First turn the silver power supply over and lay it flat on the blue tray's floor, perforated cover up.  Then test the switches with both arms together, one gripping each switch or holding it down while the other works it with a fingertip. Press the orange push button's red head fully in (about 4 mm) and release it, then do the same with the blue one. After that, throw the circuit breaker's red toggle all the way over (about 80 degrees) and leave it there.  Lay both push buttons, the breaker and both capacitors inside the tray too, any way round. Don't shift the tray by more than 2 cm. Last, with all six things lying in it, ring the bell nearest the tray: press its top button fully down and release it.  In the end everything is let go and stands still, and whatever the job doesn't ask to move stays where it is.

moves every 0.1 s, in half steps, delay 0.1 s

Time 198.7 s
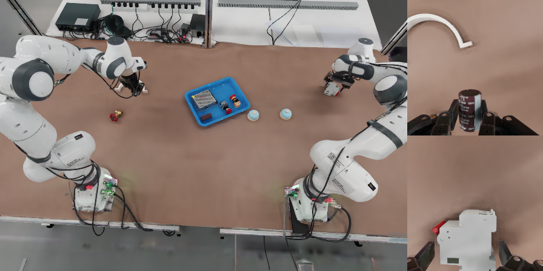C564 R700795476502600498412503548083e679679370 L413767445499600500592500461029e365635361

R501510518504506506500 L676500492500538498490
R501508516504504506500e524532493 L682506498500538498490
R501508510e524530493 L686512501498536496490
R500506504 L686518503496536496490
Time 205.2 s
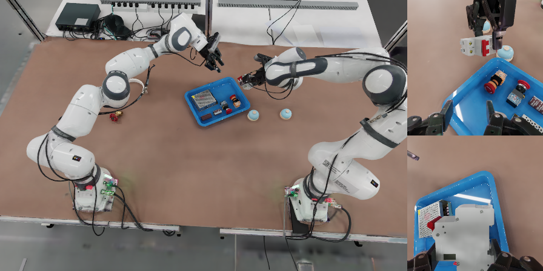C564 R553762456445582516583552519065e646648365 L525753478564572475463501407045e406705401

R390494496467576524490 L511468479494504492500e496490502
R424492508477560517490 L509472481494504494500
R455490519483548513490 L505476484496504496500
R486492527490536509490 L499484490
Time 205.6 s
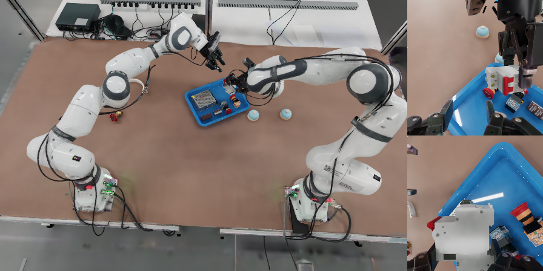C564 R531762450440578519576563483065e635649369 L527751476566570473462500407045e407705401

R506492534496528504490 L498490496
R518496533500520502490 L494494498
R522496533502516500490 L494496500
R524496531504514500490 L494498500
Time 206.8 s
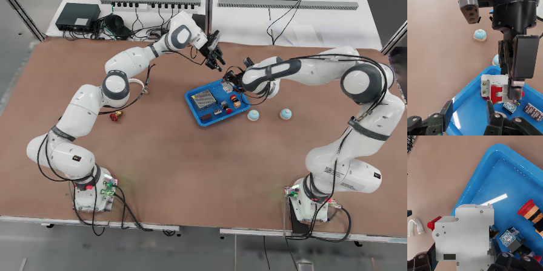C564 R530762454440576525570565469065e631649370 L527749475566569472461500408045e407704401

R506498498
R506498496
R506500494
R504502494
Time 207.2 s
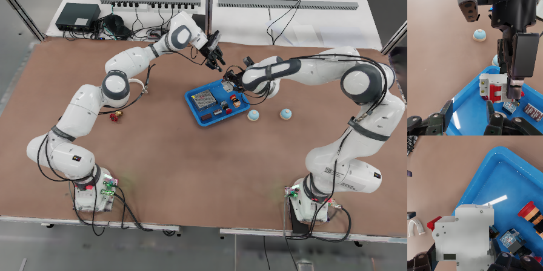C564 R530761455441576526570565470065e630649370 L527749475566569471461499408045e407704401

R504506492
R504506492
R502504494
R502502496
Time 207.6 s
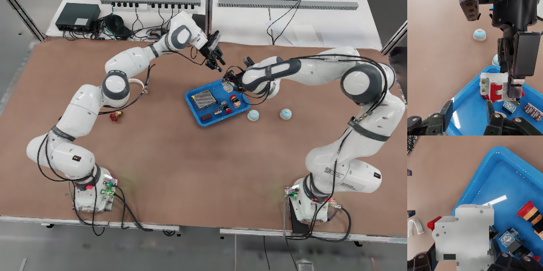C564 R530761454441577525570564470065e630649369 L527749475566570472461499408045e406704401

hold
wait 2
R483500489 L488498493
R467500480 L473496484
R454500471 L460494472
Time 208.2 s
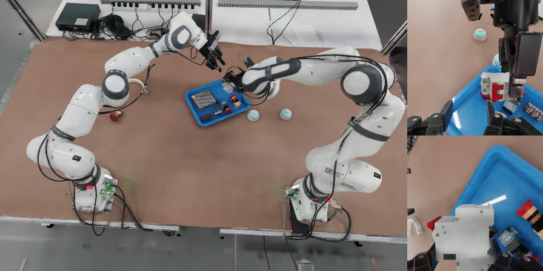C564 R530762453441577525571564470065e630649369 L527749475566569472461500408045e404704402

R448498469 L450490461
R459498476 L456488458
R471496488 L468486462
R486498497502506500490 L486484471
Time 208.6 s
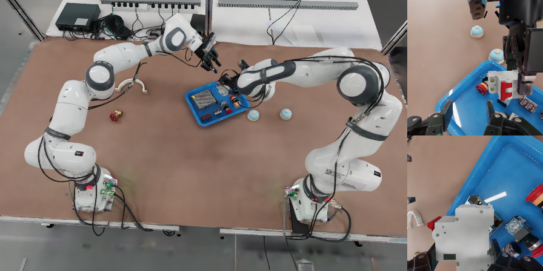C564 R522762448440577523572564472065e626648369 L519750473566570472460500408045e390697408

R494498504502506500490 L501482478
R498500506500506502490 L511480485
R498500506500508502490 L514480491
R498500504500506502490 L512478497
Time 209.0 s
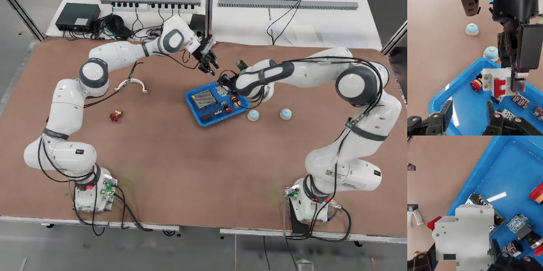C564 R522761448441577523572564472065e625648368 L518751470565570471459500409045e386695409

R498500504500506502490 L510478499
R496500502 L508480500
R496502502 L504486500
R496502500 L502494500
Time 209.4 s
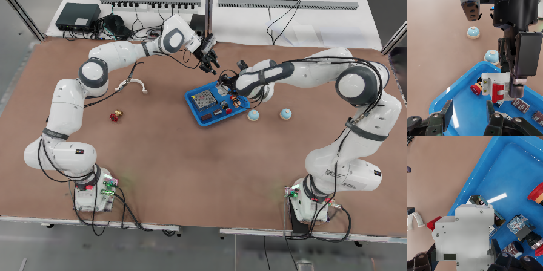C564 R522761448441577524571564471065e625648368 L519749470566570472461500408045e386695409

R496502500
hold
L498504502
hold
hold
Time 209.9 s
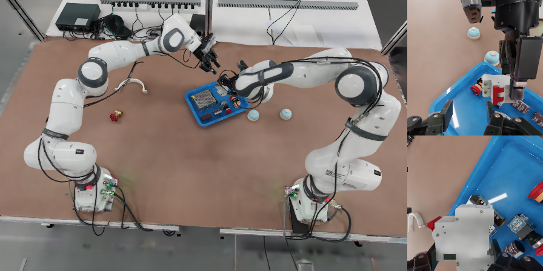C564 R522761448441577525571564470065e624648368 L519748470566570472461499408045e386694409

hold
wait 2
L510510497500500500460
L520518493500500500460
L527526490500500500460
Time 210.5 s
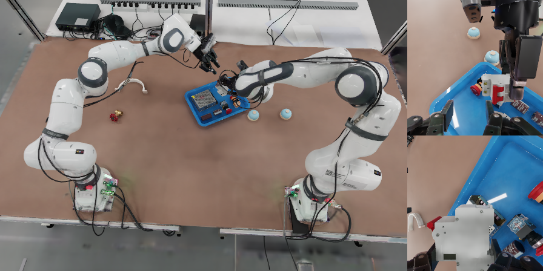C564 R522761448441577525571564470065e624648368 L519748469566570472461499408027e386694409

L535532490500500500473
L537536486500498500488
L535536484
L523530481
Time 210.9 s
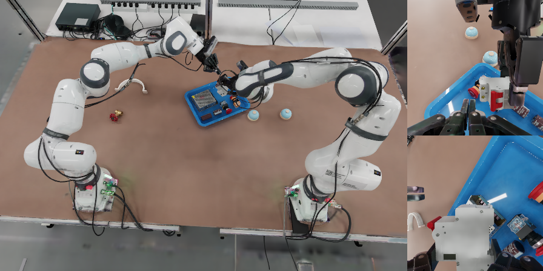C564 R522761448441577525571564471065e625648369 L522751467566570471460499408000e387695408

L511524475
L499516474
L486512471
L478506469
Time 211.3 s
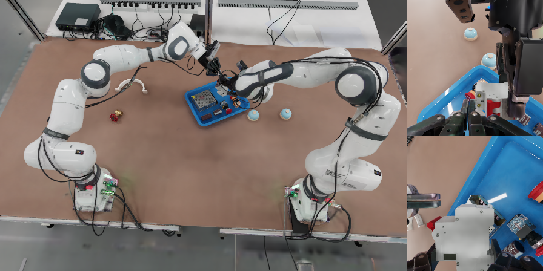C564 R522762448441577525571564470065e625648369 L525754462567568471462499408000e386695409

L474500465
L474496465
R502498504 L474496457502502506500
R507498512 L475498453502504506500
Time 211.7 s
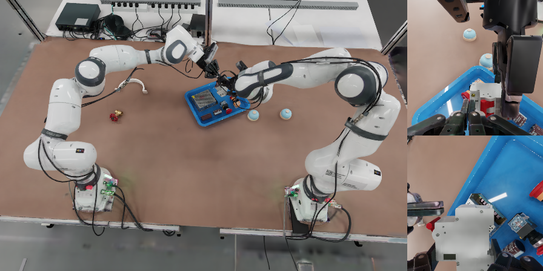C564 R521762447441577524571564471065e624648369 L523754460568567472463499407000e382694410

R511496517 L479500451502504506500
R511496517 L484502459502504506500
R509494518 L488504469502504506500
R507494516 L491504475502504506500
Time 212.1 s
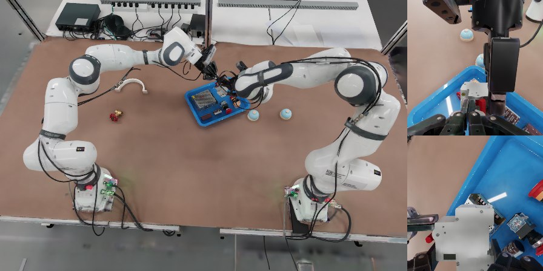C564 R521762447441577524571564470065e624648369 L521754457569568473463500407000e378691410

R507492518 L495504476500506506500
R507492518 L495504476500506506500
R507490518 L495504476500506506500
R507490518 L495504476500504506500
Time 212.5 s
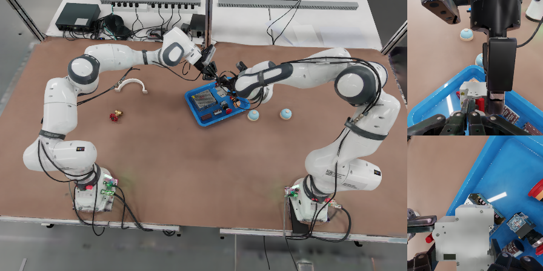C564 R521763447441577524571564470065e624649369 L521754457569568473463500407000e377691410

R507490518 L495504476500504506500
R505494512 L497502488500504506500
R504496508 L500500500500506506500
R502498504 L497496512500506504500
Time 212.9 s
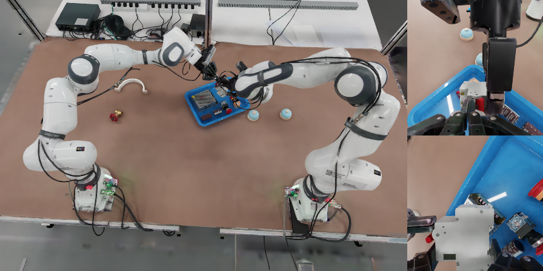C564 R521763447441577524571564470065e624649369 L521754457568568474463501407000e377690410

R500500500 L495490524500506504500
R503506510492510494490 L478472537500504504500
R505514520481518487490 L465456550
R506522528469528478490 L429430560504502506500
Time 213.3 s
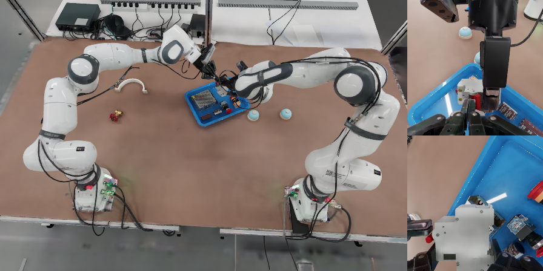C564 R522763449442578524570563467065e622649369 L519752458567569472462499407000e376690410

R504516532464534470490 L396410564507502510500
R502504538462540462490 L361404554511504519500
R502500542460546460490 L338404541514504529500
R509514550457554454490 L339418523516504535500
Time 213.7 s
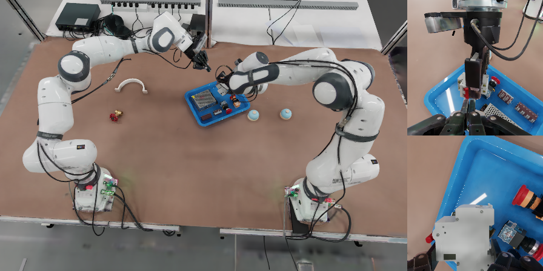C564 R524769457461591517569541440065e606650367 L502739467563573474462499407000e369682408

R513534559457562450490 L346432511518502537500
R514570565461562450490 L382452505514502531500
R508602572467560450490 L412466501511500525500
R499630556476542463490 L444478501507500518500e492452470
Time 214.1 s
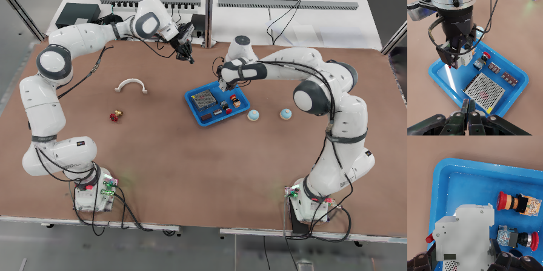C564 R528773464489599506551511415065e594658369 L482731468550584478461499408000e361670403

R492644539485526475490 L466484504505500512500
R489624521491510486490 L480488507504500506500
R494594504494504492490 L488488509
R496552498496500496490 L492488508
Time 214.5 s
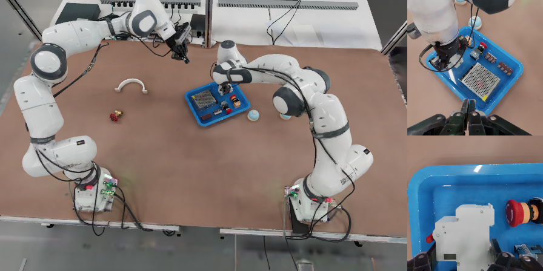C564 R527794470499600501542501409065e587674377 L479731467546586479461499408000e359666400

R496522496 L493486510
R496510494 L495484512
R497510490 L495484512
R497510490 L499486510
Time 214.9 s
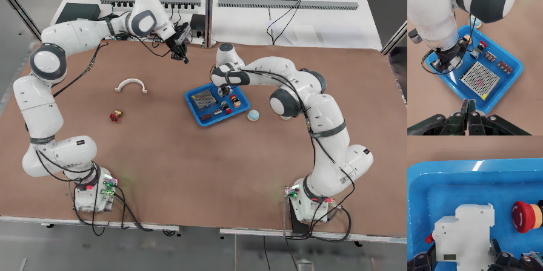C564 R527795470499600501541501409065e586677379 L478730468546587480461499408000e359666400

R497510490 L500490506
R497510490 L504492504
R497510490 L506496502
R497510490 L506500502
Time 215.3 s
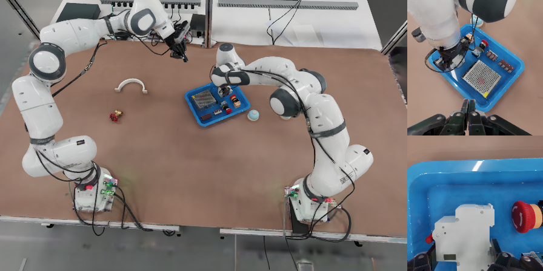C564 R527795470499600501541501409065e586677379 L478729469546587481462500407000e359665399

R497510490 L506502500
R497510490 L506502500
R498510492 L506502498
R498510492 L504500500
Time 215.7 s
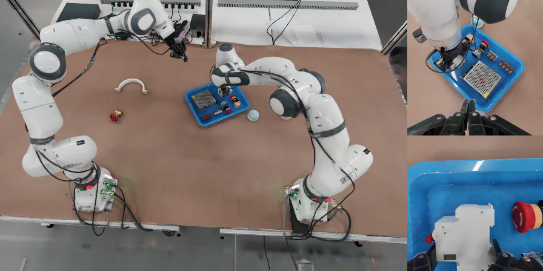C564 R527795470500600501542501409065e585677378 L478729469546587481462500408000e360665399

R498510492
R498510492
R498510492
R498510492
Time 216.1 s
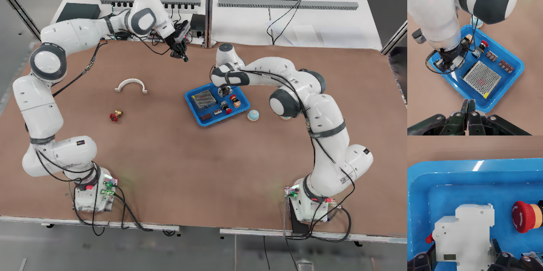C564 R527795470500600501542501409065e585677378 L478728469546587481461500408000e360665399

R498510492
R498510492
R498506492498500498515 L502502498498500498540
R498500492498500498515 L502502498498500498540
R498480492498500498515 L502502500498500500540
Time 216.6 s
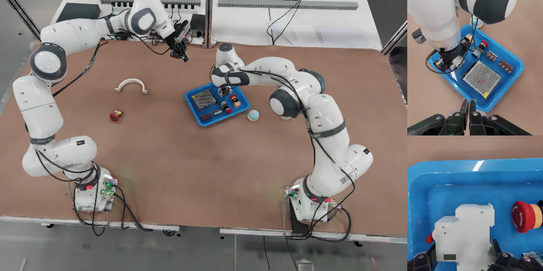C564 R527795470500600501542501409066e585677378 L478729469546587481461500408008e360665399

R500460492498500498512 L502500500498500500540
R506412492 L502500500500500500540
R515368489 L502498500500500500540
R538348470 L502498500500500500532
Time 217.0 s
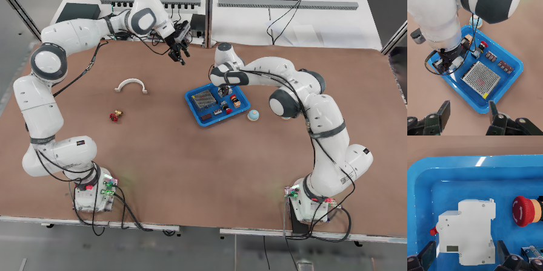C564 R525790470500600501542501409080e586674377 L478729469546587480461499408064e360665400

R557346449 L502498500500500500520
R593382415 L500500500500500500507
R625418383
R650456359
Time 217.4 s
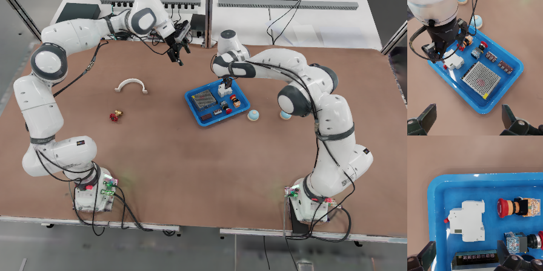C564 R531771466501600501542501409080e591661370 L478729469546587480461499408084e360665400

R660478349
R661490341
R661492339
R647488347500494504500
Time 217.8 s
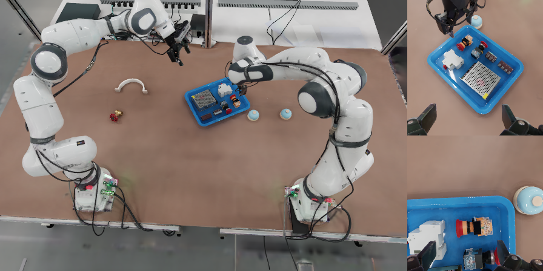C564 R549771451502600500540499408080e600647360 L478729469546586480461499408084e360665400

R634486360500494504500
R606482386500494504500
R579482411
R552482437
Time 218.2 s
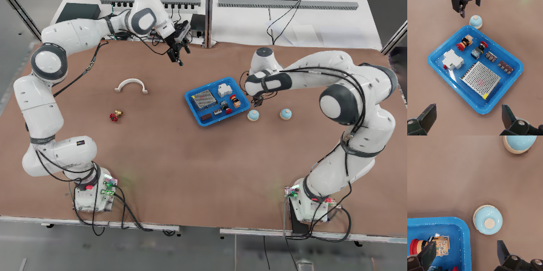C564 R567772435501600499540499408080e609638349 L478729469546586480461499408084e360665400

R534484456
R522486469
R517488477
R515488481
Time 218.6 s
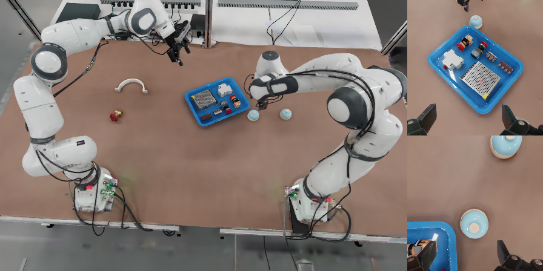C564 R570771430501600499541499409080e612635344 L478729469546586480461499408084e360665400

R513486483
R513486483
R513486485
R513486485
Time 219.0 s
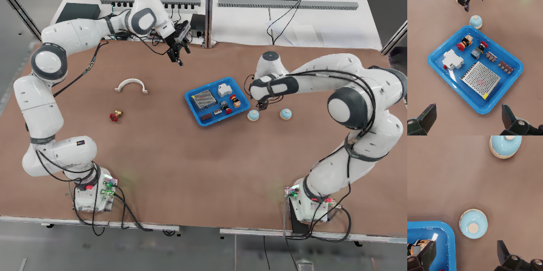C564 R571771429501600499541499409080e613635343 L478729469546586480461499408084e360665400

R509488487
R504492492
R498498496
R496502500
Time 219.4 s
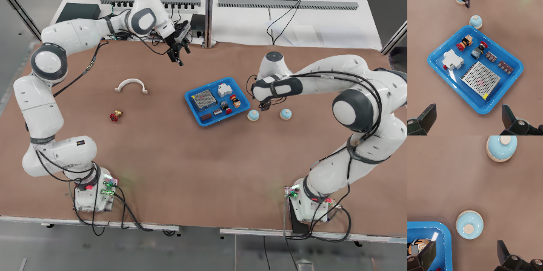C564 R573769428500600500542500409080e614634341 L478729469546586480461499408084e360665400

R496506502
R496506504
R496506504
R496506504
R496506504
R496506504
R496504504
R496504504
R496502504
